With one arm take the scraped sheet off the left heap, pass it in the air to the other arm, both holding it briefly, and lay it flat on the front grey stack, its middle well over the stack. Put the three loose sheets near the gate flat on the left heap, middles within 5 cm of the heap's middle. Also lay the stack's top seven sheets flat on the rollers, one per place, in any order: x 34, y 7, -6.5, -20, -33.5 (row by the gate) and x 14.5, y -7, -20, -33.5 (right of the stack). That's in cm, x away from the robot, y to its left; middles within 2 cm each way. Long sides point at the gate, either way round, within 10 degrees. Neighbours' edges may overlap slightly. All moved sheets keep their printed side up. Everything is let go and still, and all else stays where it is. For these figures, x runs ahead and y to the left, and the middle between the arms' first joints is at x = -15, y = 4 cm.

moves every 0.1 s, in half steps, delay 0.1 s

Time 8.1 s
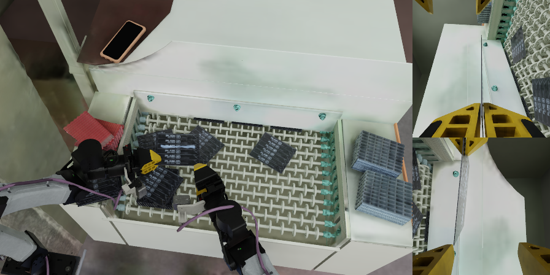C559 R493714356456506589497400505054 L468720367596512523491599488002

R500484498506500504500 L504438498523508483498
R500490498 L502450498519506487498
L500466498513504491498
L500480498508502496498
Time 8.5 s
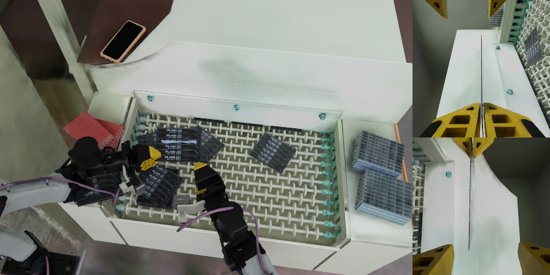C559 R493711356456502590499400501054 L469714367598504520496600496002

L500490498
R500504500 L498494500
hold
hold
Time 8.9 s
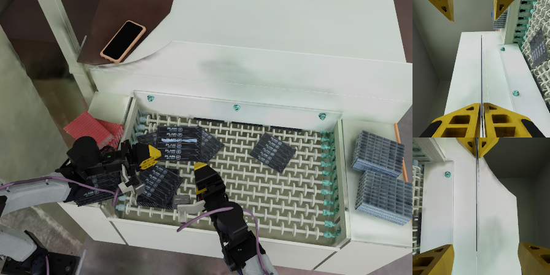C559 R493711356456501590499400501054 L469712366598502519498600499002

hold
R491504517
R484504529
R486498529
R484492531 L500506502
R488472529506502504500 L500506502
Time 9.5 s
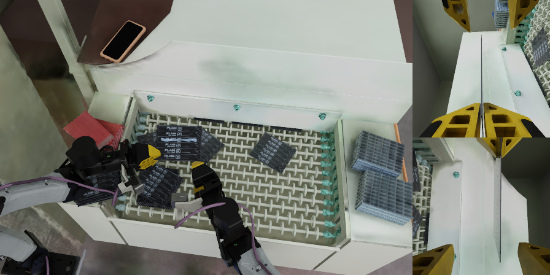C559 R491718359456508589495400507054 L469712366598501519499600500002

R488456529512502507500 L500506502
R490458529510502507500 L500506500
R491466523508502505500 L500504500
R491468523508502505500
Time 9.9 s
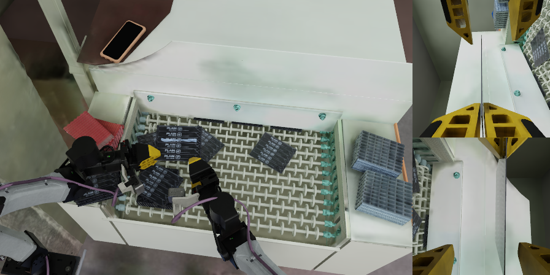C559 R490716362456506590496400505054 L469712366598502519498600499002

R491466523508502505500
R492470525508502503500
R493470520506500504500
R495470514506500504500
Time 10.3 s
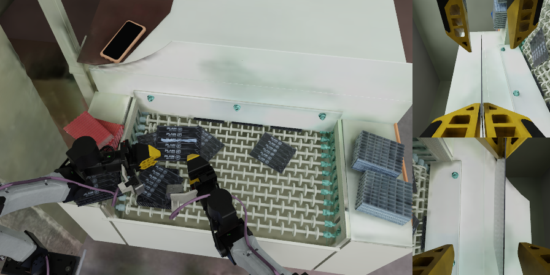C559 R489716365457506590497400505054 L469712366598502519498600499002

R499470510506500504500
R499474510506500504460
R499474510506500504460
R499474508506500504465
